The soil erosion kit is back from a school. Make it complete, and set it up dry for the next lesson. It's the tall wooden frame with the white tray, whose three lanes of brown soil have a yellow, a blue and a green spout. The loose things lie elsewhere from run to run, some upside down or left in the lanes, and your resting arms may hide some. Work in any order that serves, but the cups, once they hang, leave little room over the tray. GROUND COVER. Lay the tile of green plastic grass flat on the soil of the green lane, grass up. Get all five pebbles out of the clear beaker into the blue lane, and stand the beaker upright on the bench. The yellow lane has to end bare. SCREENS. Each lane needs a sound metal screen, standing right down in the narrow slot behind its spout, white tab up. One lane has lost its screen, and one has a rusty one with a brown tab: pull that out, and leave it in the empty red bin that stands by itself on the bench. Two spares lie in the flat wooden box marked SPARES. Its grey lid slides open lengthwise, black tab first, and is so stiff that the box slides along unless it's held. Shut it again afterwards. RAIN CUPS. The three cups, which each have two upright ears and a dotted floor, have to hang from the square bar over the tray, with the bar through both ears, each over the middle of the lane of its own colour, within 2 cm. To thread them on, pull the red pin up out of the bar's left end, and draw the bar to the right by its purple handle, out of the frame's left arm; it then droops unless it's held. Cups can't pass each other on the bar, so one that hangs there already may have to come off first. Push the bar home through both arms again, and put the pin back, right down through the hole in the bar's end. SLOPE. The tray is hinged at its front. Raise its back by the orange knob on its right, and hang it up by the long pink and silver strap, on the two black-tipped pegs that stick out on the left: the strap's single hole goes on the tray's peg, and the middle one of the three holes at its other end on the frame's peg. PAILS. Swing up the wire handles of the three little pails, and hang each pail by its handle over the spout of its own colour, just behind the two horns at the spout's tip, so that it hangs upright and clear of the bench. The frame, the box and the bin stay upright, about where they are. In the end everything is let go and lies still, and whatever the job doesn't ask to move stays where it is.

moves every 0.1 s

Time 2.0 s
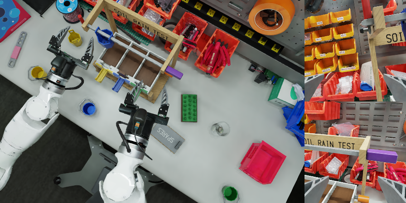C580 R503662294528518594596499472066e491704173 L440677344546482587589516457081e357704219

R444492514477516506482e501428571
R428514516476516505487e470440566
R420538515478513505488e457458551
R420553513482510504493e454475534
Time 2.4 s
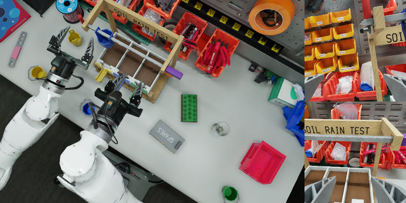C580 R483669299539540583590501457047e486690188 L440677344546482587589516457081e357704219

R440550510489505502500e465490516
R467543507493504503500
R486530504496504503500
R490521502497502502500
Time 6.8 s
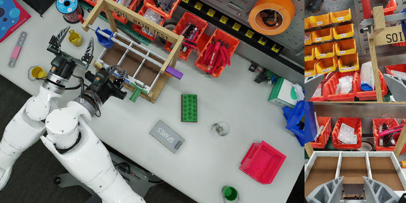C580 R476682313543550576587500451025e485673197 L440677344546482587589516457081e357704219

R507479491
R512478484499501501490
R525475471498502501490
R535471460498502501490
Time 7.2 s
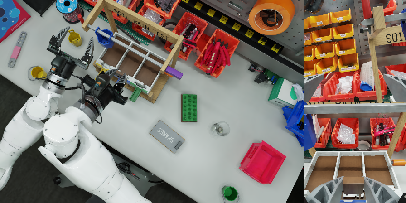C580 R478676305539554575588504452025e495666195 L440677344546482587589516457081e357704219

R560468449499503496490e584421462
R570473445499504496490e570448451
R564485449499503498490
R555493453
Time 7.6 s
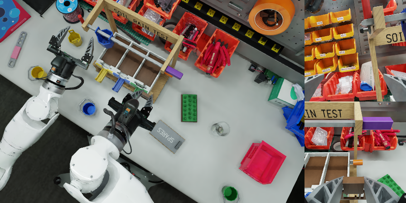C580 R499668287542555572586501450025e520647181 L440677344546482587589516457081e357704219

R555499453499502500490
R555502454e534490439
R555505455499501501490e529489434
R560505454499503500490
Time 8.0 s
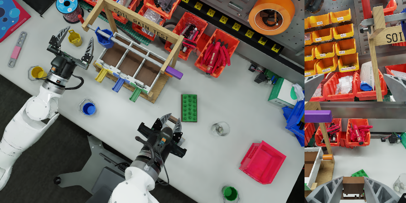C580 R523669267542556571586501449025e536645153 L440677344546482587589516457081e357704219

R558509455
R557512456498502501490
R558514456498502501490
R559514457
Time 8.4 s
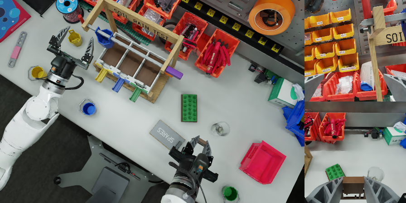C580 R545673250542558570586501448025e539648128 L440677344546482587589516457081e357704219

R560517458498503501490
R560519458497503501490
R561521460498503501490
R562524460498503501490
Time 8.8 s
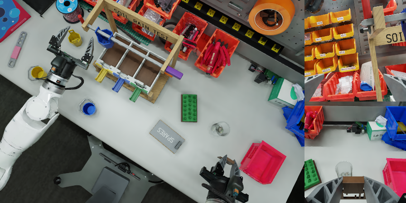C580 R568680236542559569585500448025e536650109 L440677344546482587589516457081e357704219

R562528463497503502490
R562530465497503502490
R561534471497503502490
R561538476496504502490
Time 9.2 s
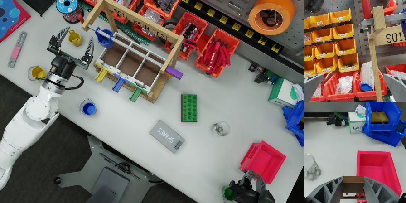C580 R592691224542562566584500446025e534650104 L440677344546482587589516457081e357704219

R550542488497503502490
R539544499498502502490
R524546505
R515544508
